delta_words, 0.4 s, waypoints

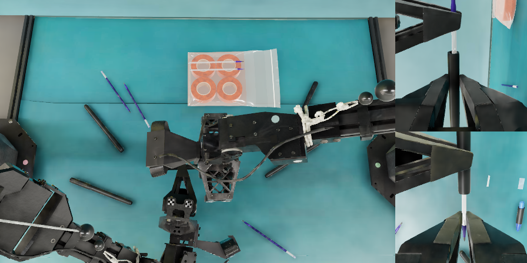R 25 694 147, -11 99 1, -4 -1 100, 1. L -26 699 138, 13 -1 99, -4 100 2, 8. Camera 801, 0 95 30, 100 0 0

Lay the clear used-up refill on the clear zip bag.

R right 92 up 2 away 9 tipaway 0 close 1 L up 1 tipaway 0 close 8
